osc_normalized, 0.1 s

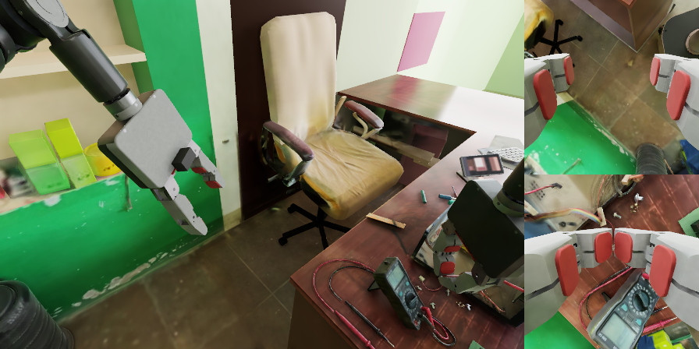R 412 -427 71, 13 -9 -99, -99 2 -14, 7. L 501 125 216, 18 -33 -93, -93 24 -27, 106. Base. Camera 73 2 607, 82 0 -58, 0 -100 0

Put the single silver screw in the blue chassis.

[-0.004, -0.025, 0.008, -0.006, -0.020, -0.086, 0.86, 0.000, 0.000, 0.000, 0.000, 0.000, 0.000, -1.00, 0.000, 0.000, 0.000]
